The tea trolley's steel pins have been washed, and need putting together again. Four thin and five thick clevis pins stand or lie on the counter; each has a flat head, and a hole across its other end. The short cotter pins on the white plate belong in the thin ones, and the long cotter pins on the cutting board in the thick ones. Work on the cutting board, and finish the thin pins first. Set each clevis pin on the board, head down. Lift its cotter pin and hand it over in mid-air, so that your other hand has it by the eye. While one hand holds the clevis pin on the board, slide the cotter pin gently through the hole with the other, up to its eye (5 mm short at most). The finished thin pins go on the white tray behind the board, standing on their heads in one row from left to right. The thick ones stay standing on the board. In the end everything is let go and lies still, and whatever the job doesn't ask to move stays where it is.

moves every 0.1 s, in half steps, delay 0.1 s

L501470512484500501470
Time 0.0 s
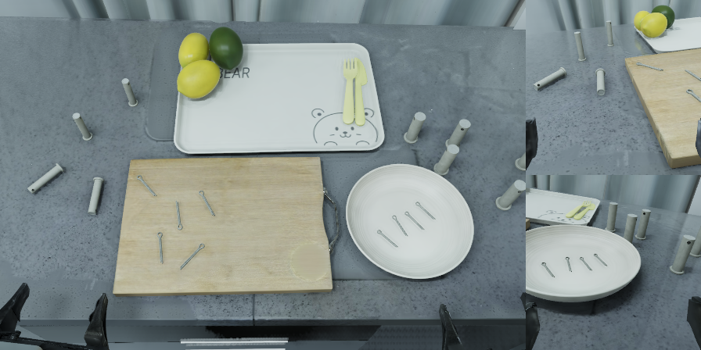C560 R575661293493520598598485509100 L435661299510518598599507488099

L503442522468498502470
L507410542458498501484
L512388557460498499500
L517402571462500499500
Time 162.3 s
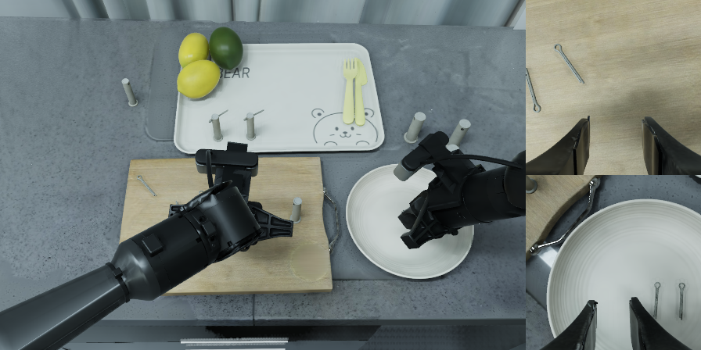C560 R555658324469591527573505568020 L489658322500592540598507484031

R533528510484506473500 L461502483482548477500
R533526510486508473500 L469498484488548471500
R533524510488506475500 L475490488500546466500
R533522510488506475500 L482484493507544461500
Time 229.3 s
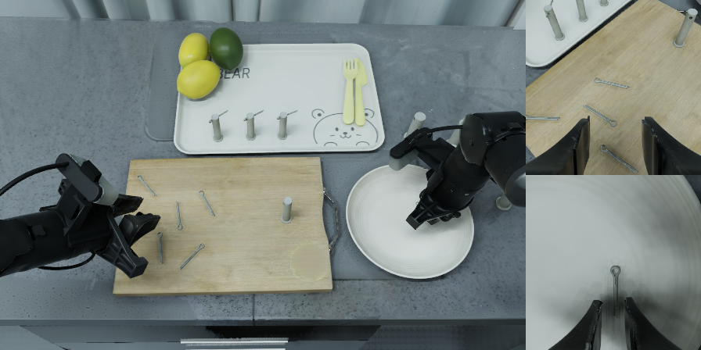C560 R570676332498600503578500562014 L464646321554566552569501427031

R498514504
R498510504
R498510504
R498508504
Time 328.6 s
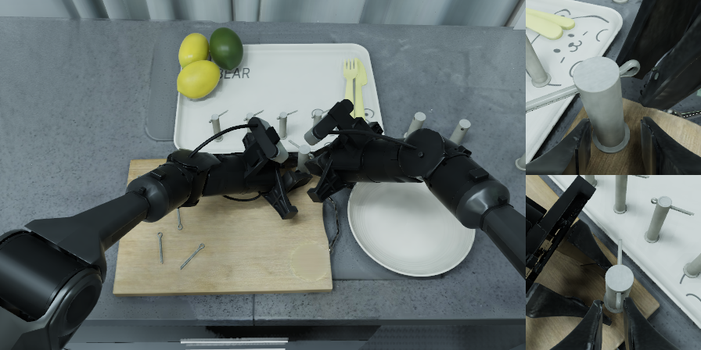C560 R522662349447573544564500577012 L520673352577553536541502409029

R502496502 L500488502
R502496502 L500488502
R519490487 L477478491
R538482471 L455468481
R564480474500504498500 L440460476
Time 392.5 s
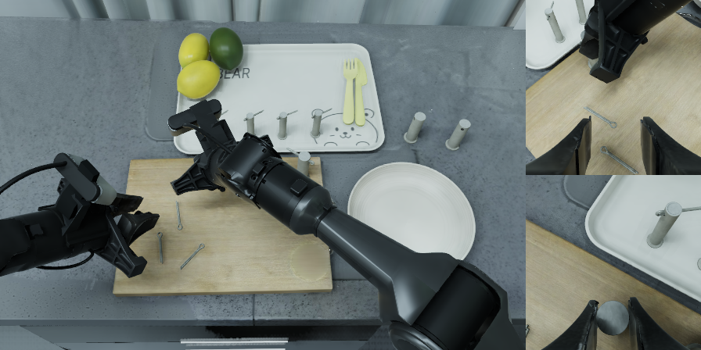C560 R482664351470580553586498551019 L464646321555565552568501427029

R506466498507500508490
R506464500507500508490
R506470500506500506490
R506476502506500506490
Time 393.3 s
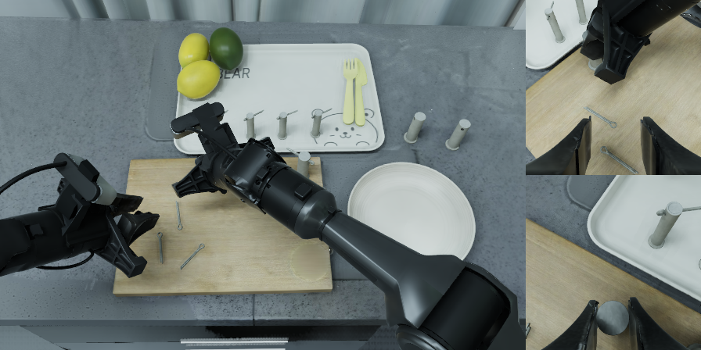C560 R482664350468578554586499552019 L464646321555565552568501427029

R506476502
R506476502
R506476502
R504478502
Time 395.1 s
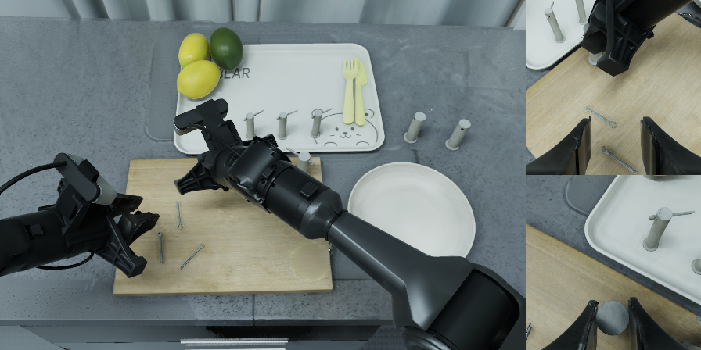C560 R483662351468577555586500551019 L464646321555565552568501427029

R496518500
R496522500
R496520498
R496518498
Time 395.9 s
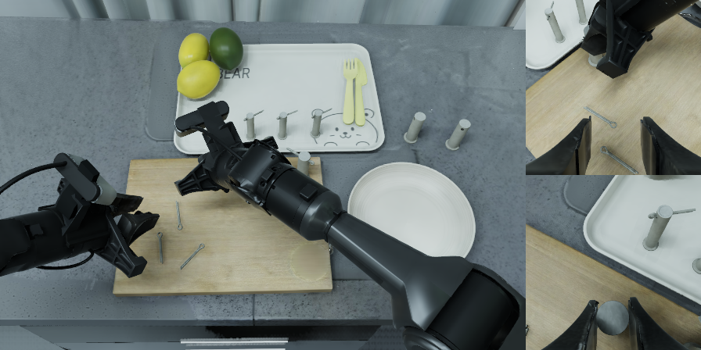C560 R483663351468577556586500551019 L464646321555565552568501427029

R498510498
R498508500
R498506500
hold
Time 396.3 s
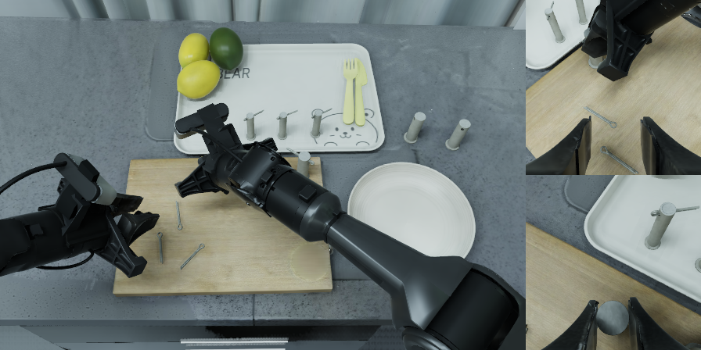C560 R483664351467577555586500551019 L464646321555565552568501427029

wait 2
R500500500500498498520
R500500500500498498520
R500500500500500500516
hold
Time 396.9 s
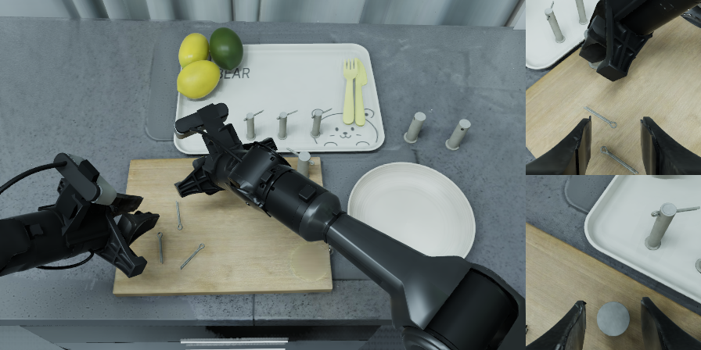C560 R483664351467576555586500551036 L464646321555565552568501427029

hold
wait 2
R511480483 L504500504488496499500
R520456467 L508500505474490498500
R522456464 L508502505474490498500
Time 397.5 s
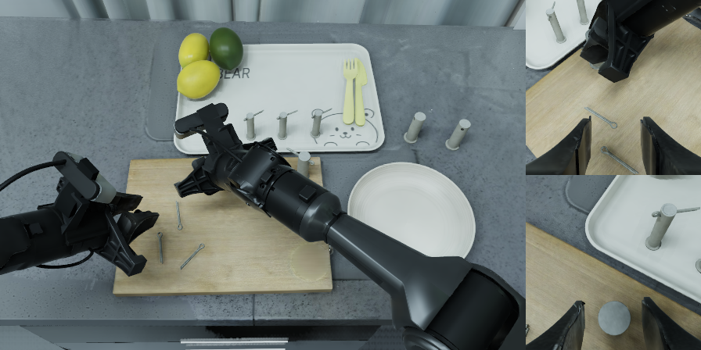C560 R483663350467576556586500551037 L464645321554566552569499428029

R527448458 L508514505468488498500
R533448454 L508522505466486500500
R529462460496502496500 L508520505470488500500
R550476473493498492500 L506520506472486502491
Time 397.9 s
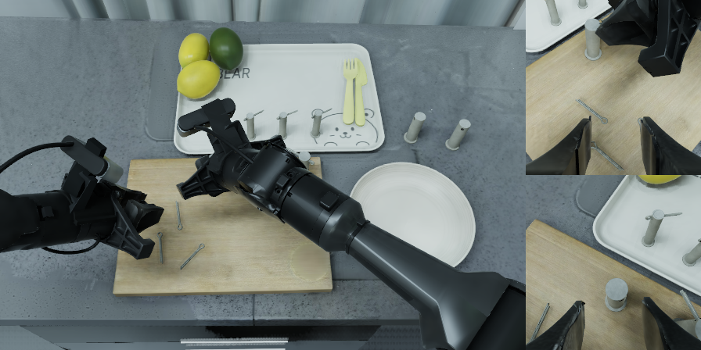C560 R486653344466575557586500552037 L465646322552573544574487434029

R571490481489496491500 L504522506474486504491
R587498486487494489500 L505522508474484504495
R595504488485494489500 L503524508474482504500
R597508486485492491500 L503524508474480506500
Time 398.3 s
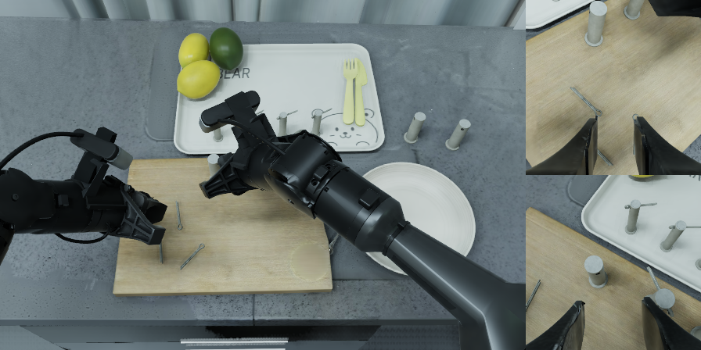C560 R495648342466578554584499554037 L466648323548579537579479443021

R597514482485490491500 L503524508474480508500
R567516484488492495500 L500518506482486507500
R563520478488492497500 L498518506484486507500
R568522473488490499500 L498520506485484509500
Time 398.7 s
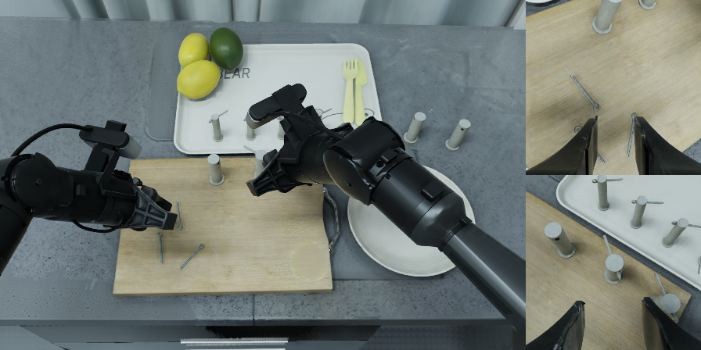C560 R509646341467580549582498558037 L467651324543585531585474454021

R582522469488488499500 L499522508481482509500
R559520476488492501500 L498518506487486509500
R554520470490490503500 L497518508487486509500
R560524462490490505500 L497518508487482511500
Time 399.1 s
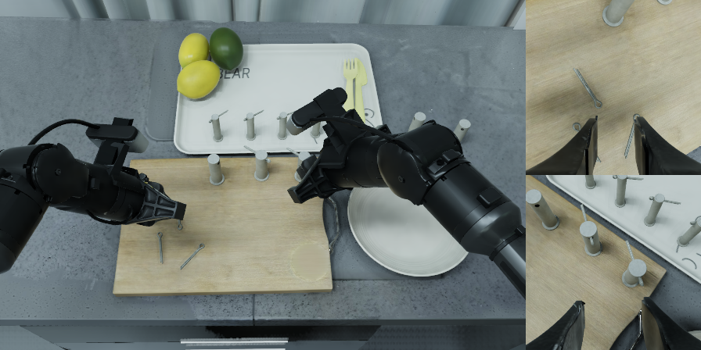C560 R521646338464581546579499562037 L467653326538588527589472464021

R573526455490486507500 L497522510483478513500
R548522467490490507500 L494518506489484511500
R544522465493490509500 L495520508489482513500
R545524457495490510500 L493522511487478517500
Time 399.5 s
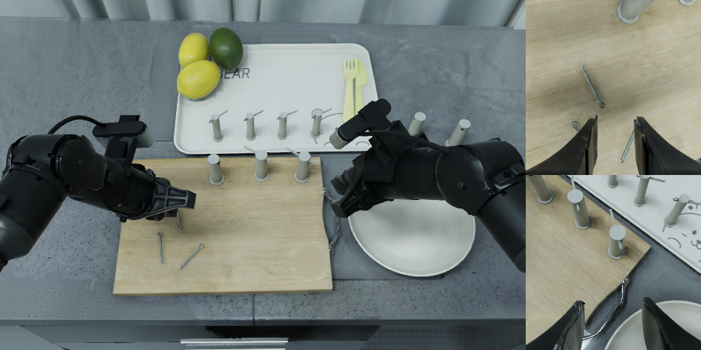C560 R532645333460580546575499566037 L468656327532592523593473477021

R541526459495490510500 L493520511489478515500
R535522460497492512500 L493524511487474517500
R528522462497492514500 L491524513489474519500
R520524469495494514500 L491522511491476519500
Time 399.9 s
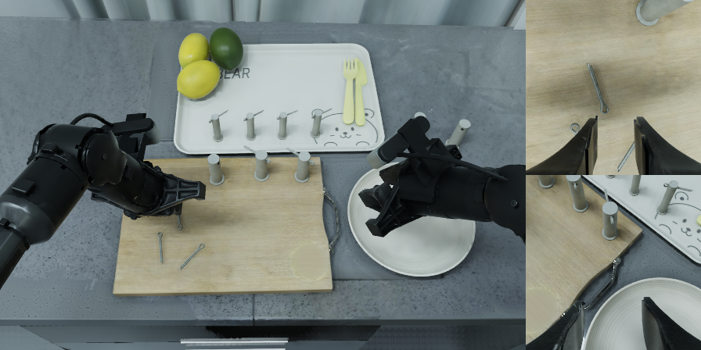C560 R541645327457576548572498569037 L469659329524595519597477491021

R512524473495494514500 L489522511493478518500
R508524475495496514500 L489520509495478518500
R507524478493496514500 L489518509495480518500
R503524480493498514500 L486516507497484518500
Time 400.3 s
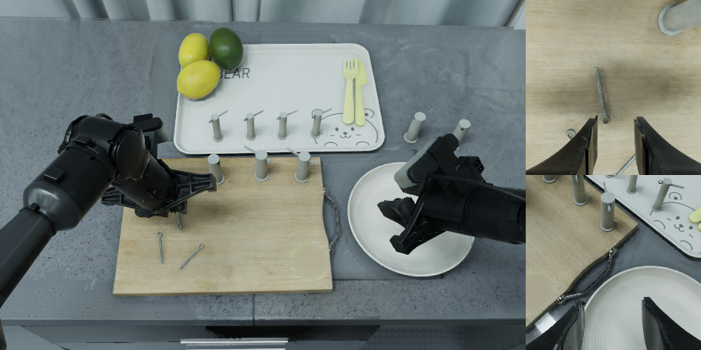C560 R547644323454572552570494571037 L470664331515598516598484507021

R499524482491498515500 L484514505499488516500
R497524482491498515500 L484514503499490516500
R493524488489498515500 L484508501501494514500
R493524488489498517500 L482508501501496514500
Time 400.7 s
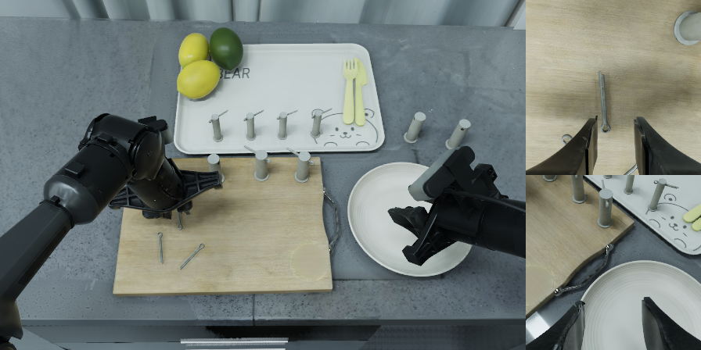C560 R549644321453570554570492571037 L470666331510598514598488514021

R493524488491498517500 L482508499503496512500
R489524489489498517500 L482504499503498512500
R485522491487498515500 L482502499503500510500
R484522495485498515500 L482502499503502510500
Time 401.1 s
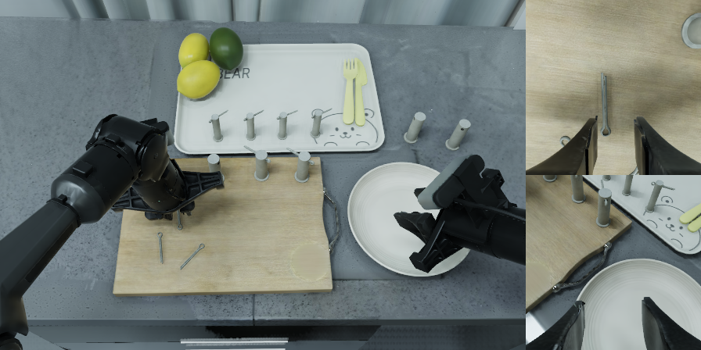C560 R550644320452568556570490571037 L470668332508599514598489517021

R484524497483498515500 L482500499503502510500
R484524497483498515500 L482498499505502510500
R482524497483498515500 L482498499505502510500
R482522497485498513500 L484498497503502508500
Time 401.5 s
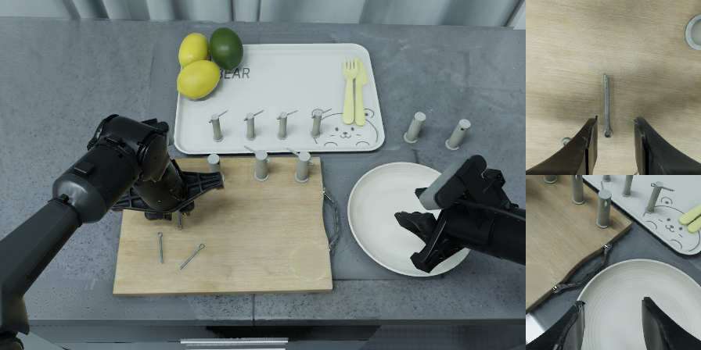C560 R550644320451567556570492571037 L470668332507599514598491517021

R488518497489498511500 L490496499
R492510497492500507500 L496494498
R496504498 L498496498
hold
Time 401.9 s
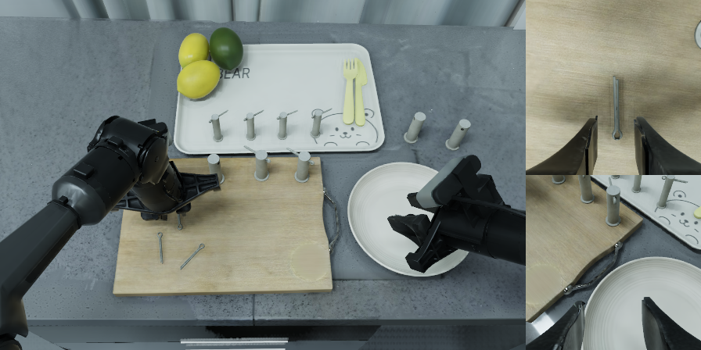C560 R549647320448568552570499572037 L468668332505599515598493517021

hold
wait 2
L500506502498500502492
L500510506494500502492
L501514508492500503500
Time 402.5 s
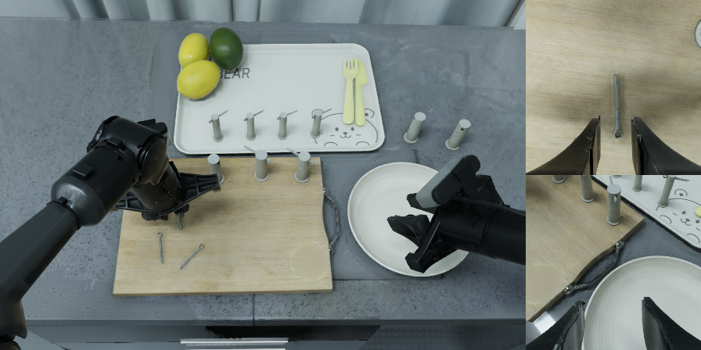C560 R548647320447568551570500572037 L468668332504599515598493516015

L501518512492500505500
L501514512494500502500
L501514512494500502500
L499514514492500503500
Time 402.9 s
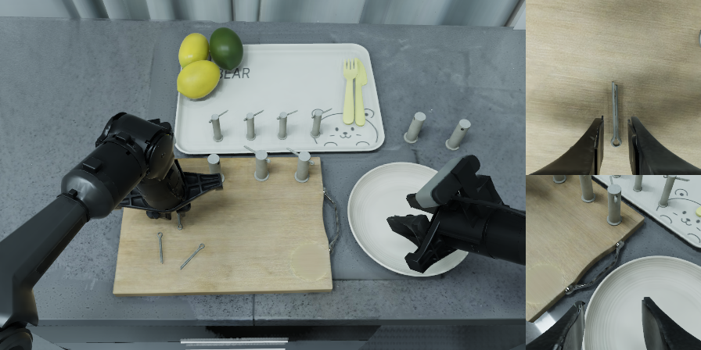C560 R548647320447568551570500572037 L469670333503599512598496517013

L499516514492500503500
L499516510492500503500
L499516508
L498514506
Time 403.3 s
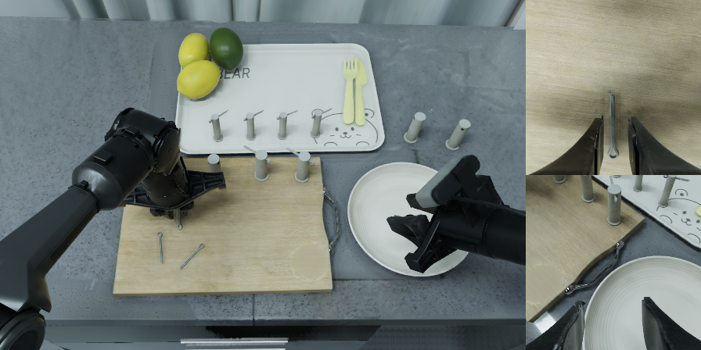C560 R548647320447568551570500572037 L469672334501600508599498517013

L496512504496500500500
L496512504
L496514504
L498512504
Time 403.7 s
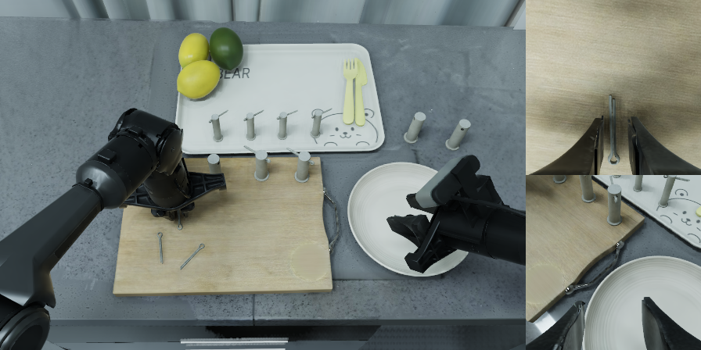C560 R548647320447568551570500572037 L469674334500600507599498517013

L496510504
L496508502
L498508502
L498508502
L498508504
L498506504
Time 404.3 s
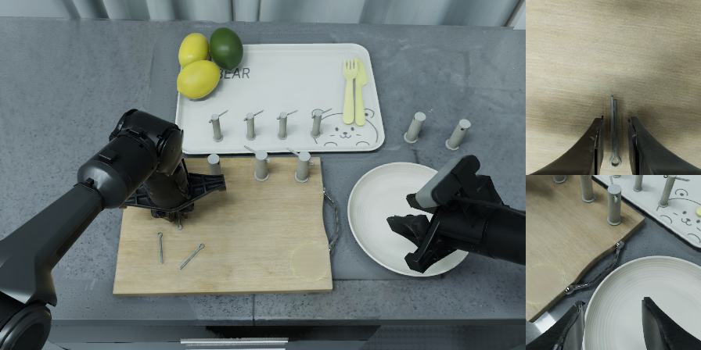C560 R548647320447568551570500572037 L469674334500600506599499517013

L500500500
hold
L500498500
hold
L500498500500500500487
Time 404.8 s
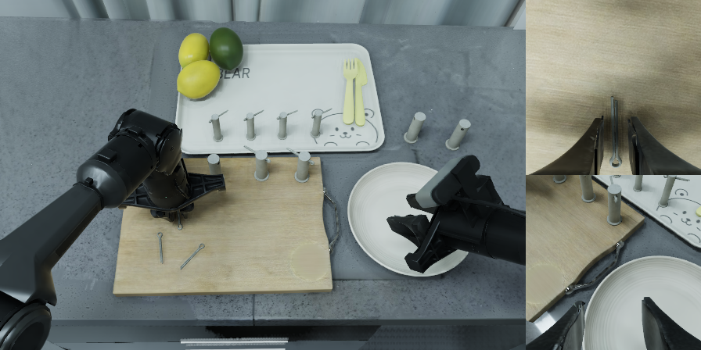C560 R548647320447568551570500572037 L469674334500600506599499517013

L500498500500500500487
hold
hold
hold
R480486505495506512482 L512480505504500494498
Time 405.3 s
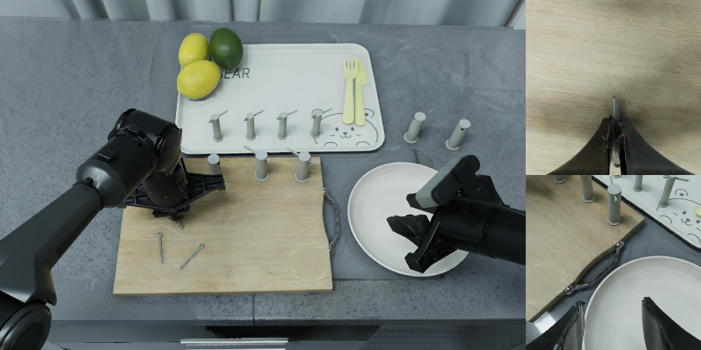C560 R548647320447568551570500572037 L469674334500600506599499517003

R463472510490514525482 L525462512509500487498
R449470513482520535489 L551452515512500475498
R443474518481522539500 L573448513516500465498
R463482516486518529500 L559458508512500471498
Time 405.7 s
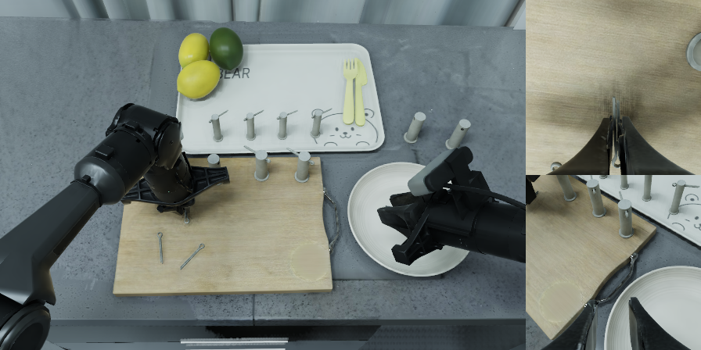C560 R542644320443565549573513568019 L472671335507599509598492518003

R463486518486520529500 L565458508514500467498
R457486519484520531500 L576452505515500461498
R445486520480524537500 L590444504517498453498
R443486520479524539500 L594440502515496449498
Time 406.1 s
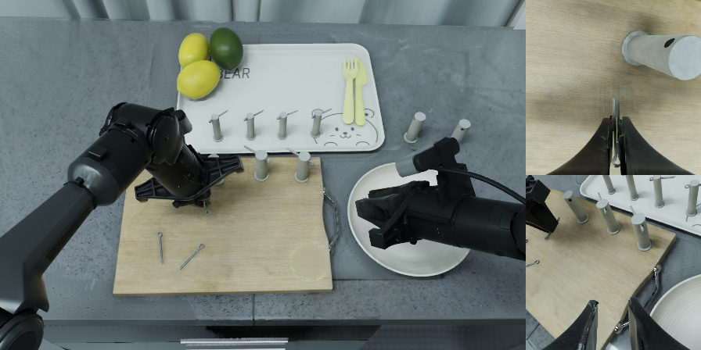C560 R535643322437561548575531558019 L482666336524596514595474518003

R441488520477524540500 L592438500513494449498
R443490520476524538500 L588434500513492451498
R461490515484518525500 L564446502512494463498
R463492514485518523500 L554446502512494467498
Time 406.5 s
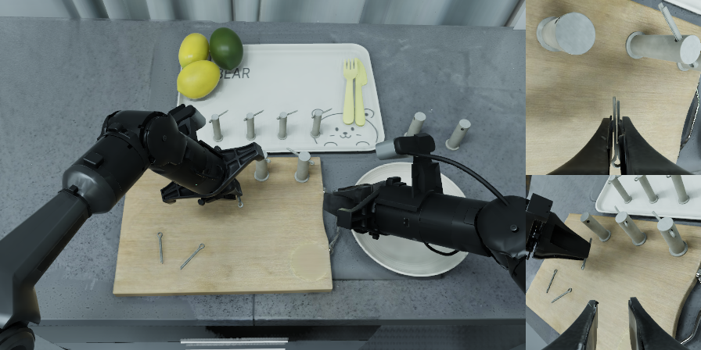C560 R524643323432556547573553543019 L494660336544588518586453520003

R461494515485516521500 L548448503510494467498
R467496512489514519500 L544452503510494471498
R473496514491512517500 L542452503510494473498
R477496512495510512500 L538454503510492475498
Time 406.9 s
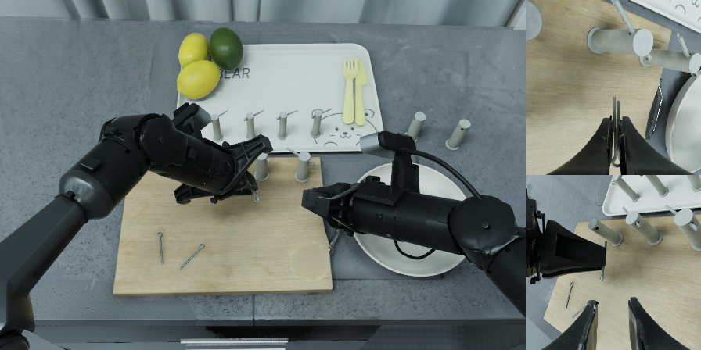C560 R518644325430553547570564532019 L499656336553582521579443521003

R479498511495508510500 L534454504508492475498
R483496509499506508500 L530454506509494477498
R487494509500506506500 L528456506509494479498
R489494509502504504500 L526456504509494479498
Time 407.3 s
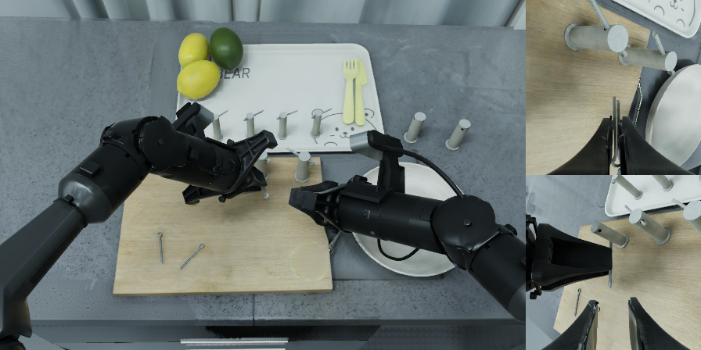C560 R514646326429552547567569525019 L502654336558578524574437522003

R492492507 L524460504509494481498
R492492507504502502500 L524460504507494482498
R492492507 L524460504507494482498
R494490506 L522462505507496484498
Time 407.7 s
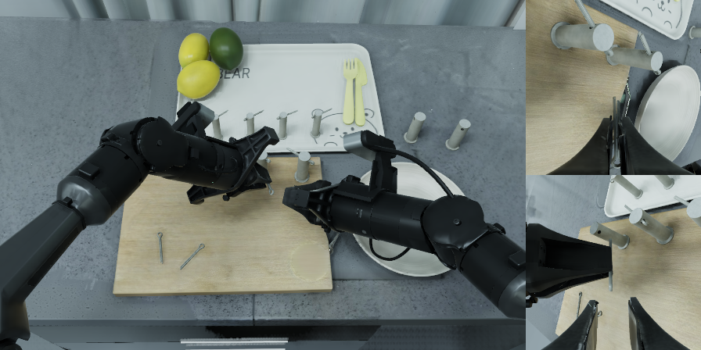C560 R512647327429552547567571523019 L504652337561575525571434523003

R498488504 L518464503507496486498
R502486502506500500500 L516466503507496487498
R502484500508500499500 L514468503507496489498
R502484500508500499500 L514468503507496489498
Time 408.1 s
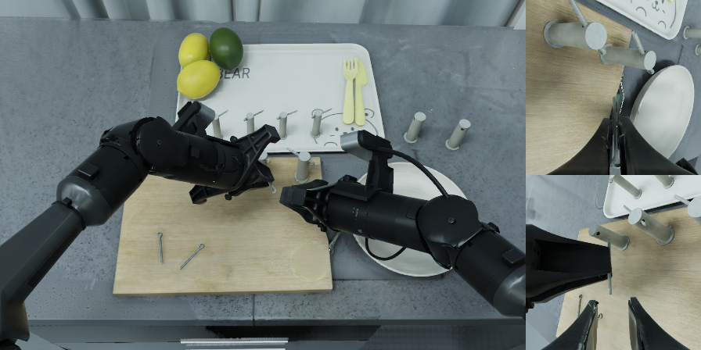C560 R511648328429552548567571522019 L504651337563574526570432524003

R502484500508500499500 L514470503507496489498
R502486500506498498500 L512474503505498490498
R502486498 L508484503504498494498
R502488498 L504492502
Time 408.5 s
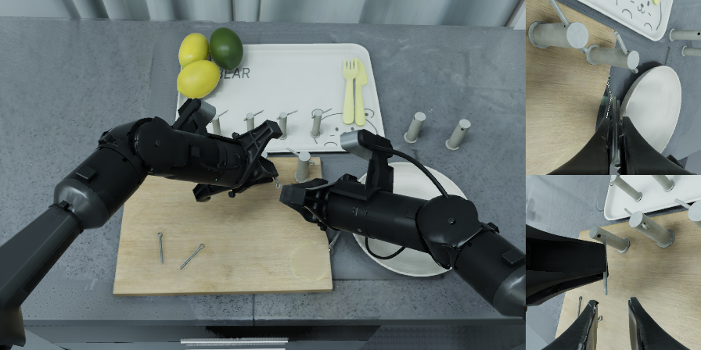C560 R511647328429551549567571523019 L506648337565570528567429523003

R502494498
hold
hold
hold
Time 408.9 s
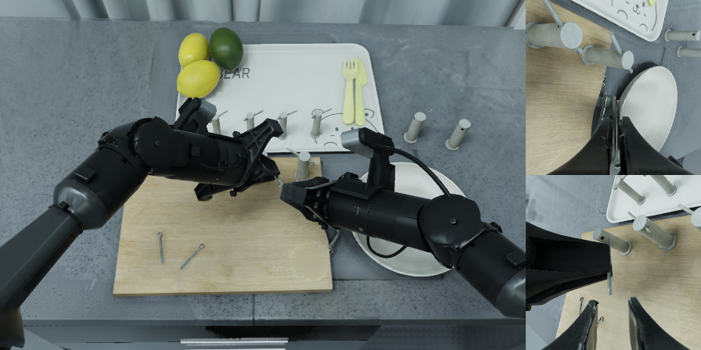C560 R512646328429551549567570524019 L506648337566570529566428523003

R494502502
R488504505
R486504505
R482510505
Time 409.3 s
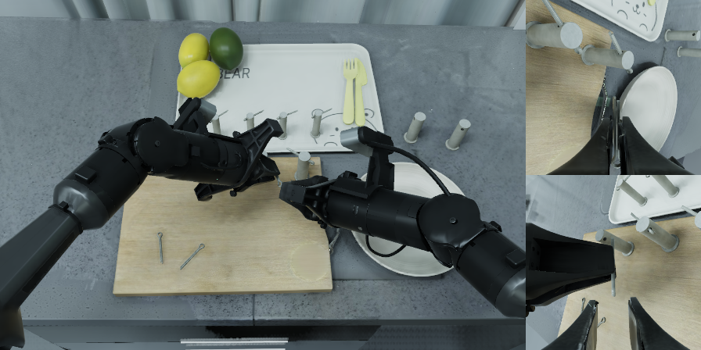C560 R511645328429551549567570525019 L506648337566570529566428523003

R485516511
R489516511
R491516513
R491514513
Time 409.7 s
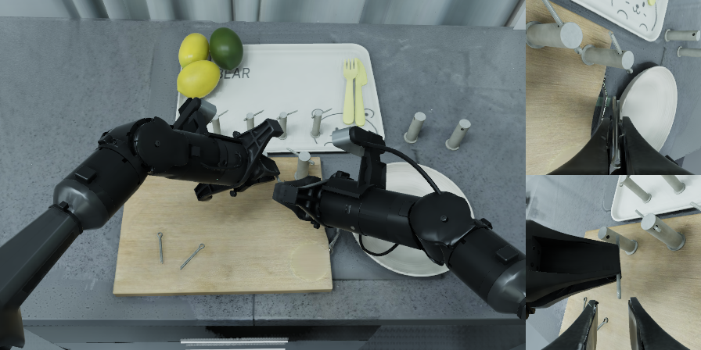C560 R509646328429551548567570525019 L506648337566570529566428523003

R493512511
R495510508
R496508506
R496506506
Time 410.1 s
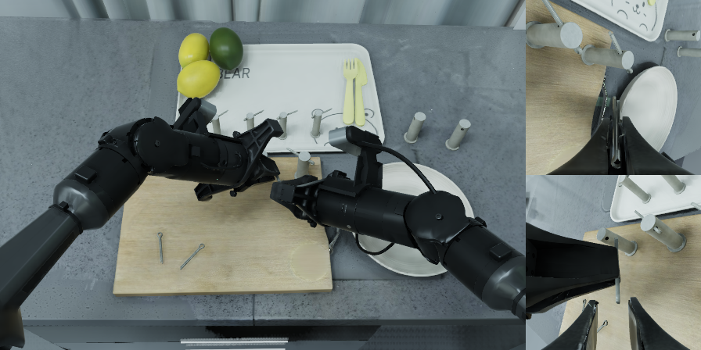C560 R508647329429551548567570524019 L506648337566570529566428523003

R496506504
R498508504
R498506504
R500504502
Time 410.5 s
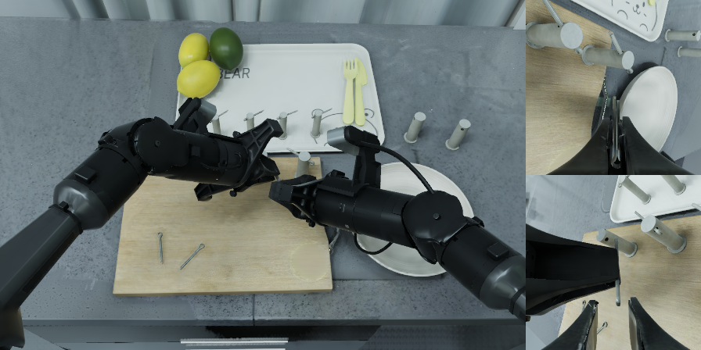C560 R508647329429551549567570524019 L506648337566570529566428523003

hold
hold
hold
R500502500500500502481
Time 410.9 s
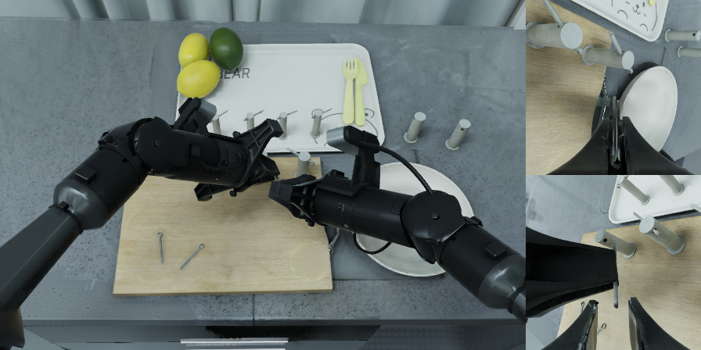C560 R508648330429551549567570524019 L506648337566570529566428523003

R500502500500500502481
R500502500500500500493
R498500496 L500504498
R500502496 L502504498
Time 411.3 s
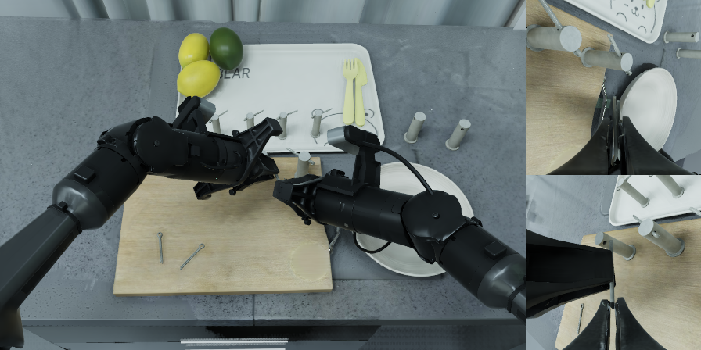C560 R508648330429551549567570525003 L506647337565569530566428522003

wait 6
L500502498498500500514
L500502498498500500512
L500500498498500500508
hold
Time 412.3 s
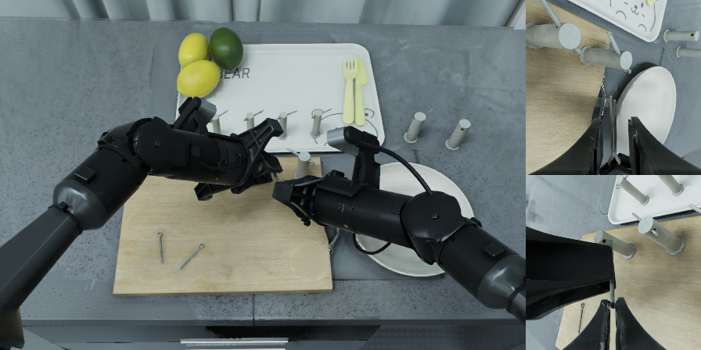C560 R508648330429551549567570524003 L507647337566569529566428522014

hold
hold
L480484495502502502500
L461468491506506502500
L452470495518516507500
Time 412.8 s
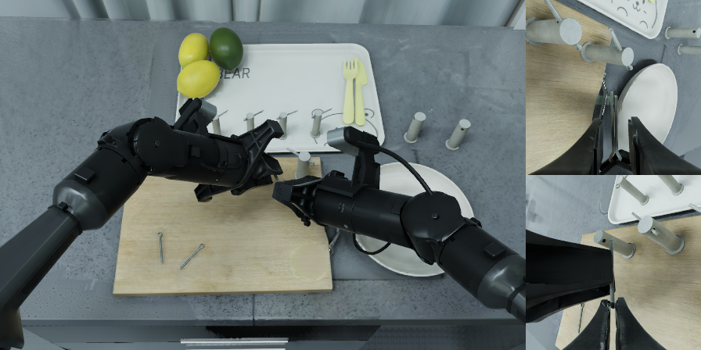C560 R508648330429551549567570524003 L505646336566570528566429522014

L448480503531526510500
R500500500507492491498 L454496509535532512518
R498502500513486483498 L458506509537536514518
R496506502519480477498 L460510509537536512509
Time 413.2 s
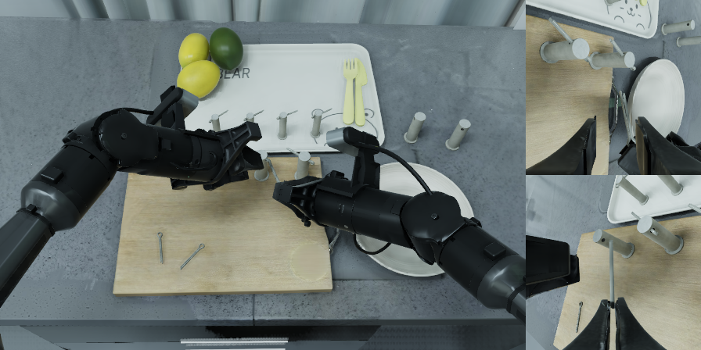C560 R508649330430552549568568526003 L498644337566569529571430502027

R492506507520478475498 L462510508537536512500
R489510511520478475498 L464510508537534510500
R487514513520478475498 L466510506539534509500
R487514515522478474498 L466512506539534509500
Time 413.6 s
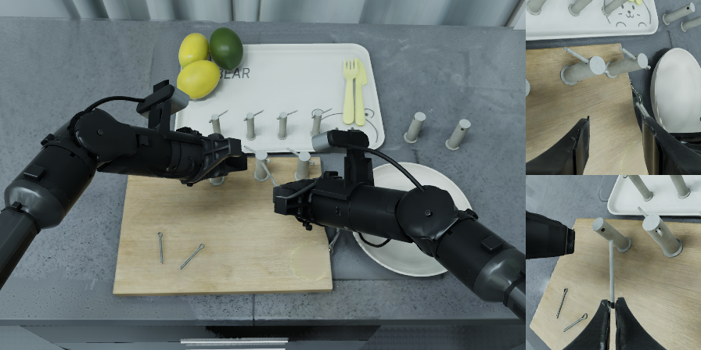C560 R507650329431556545572556541003 L492646339568567530574437475031

R487514515522478474498 L468510506539534509500
R487514515522478474498 L468512506539532509500
R487514517520480475498 L470512506539532509500
R485514519520480475498 L472516504539532509500
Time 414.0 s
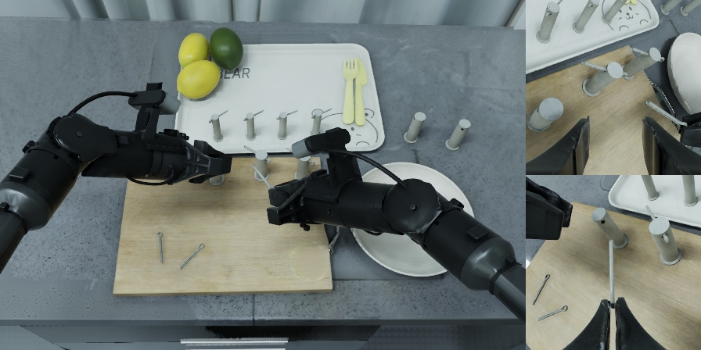C560 R506653330433561542572540556003 L487649341569565532570451449031

R485514521522480474498 L472516506541530509500
R485514523522478474498 L472518508541530507500
R487512523523478476498 L473520510541528507500
R486512525523480476498 L475524512541526509500
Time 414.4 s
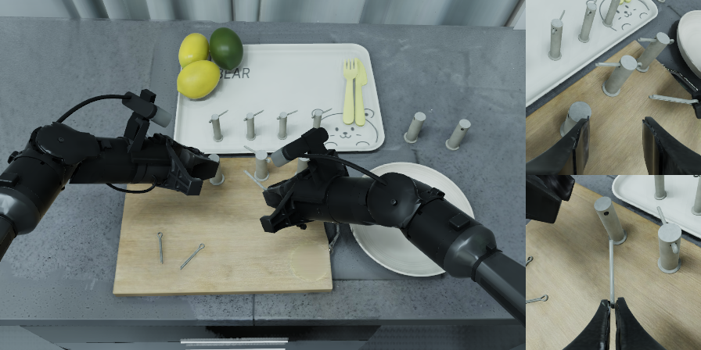C560 R504657332437567540569524569003 L482651343571561535562470428031

R486512527523482476498 L477532512539524509500
R484510527521484481498 L481536511533520508500
R486506525519488485498 L485534509526516506500
R487500523515492491498 L492528505518512503500
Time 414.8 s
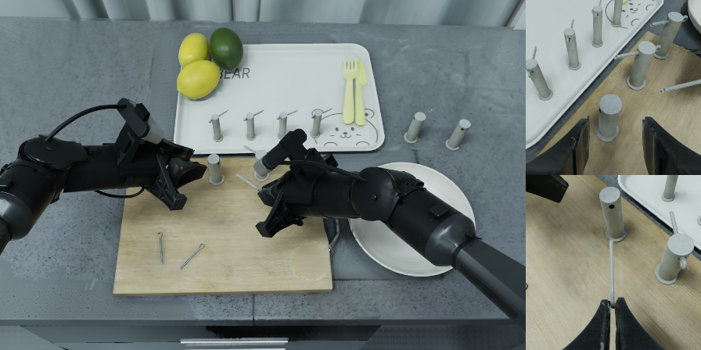C560 R502660334441571538562509578003 L478655346570558541554493416031

R489496523514494495498 L498524502510510499500
R489494523512496497498 L502522500504506498500
R489492521512498497498 L502522498502506496500
R491490519510500499498 L504516496500504496500
